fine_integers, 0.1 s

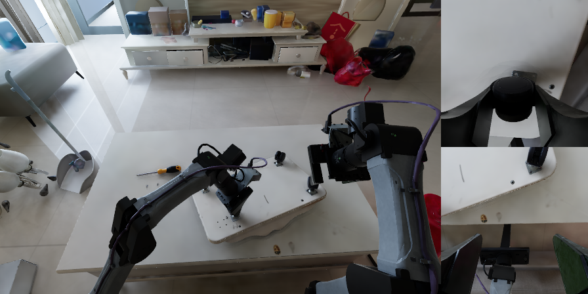R 273 -357 296, 44 -1 -90, -1 -100 1, 87. L 291 -93 114, -4 -46 -89, -85 -44 27, 48. Camera -47 -39 800, 68 -2 -73, -5 -100 -1
27290,-35728,29561,30495,-55,7080,8700,29074,-9308,11435,23419,-13344,2706,4769

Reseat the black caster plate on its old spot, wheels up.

27272,-35704,29575,30503,-62,7084,8700,29288,-9291,11532,23456,-13299,3040,3513
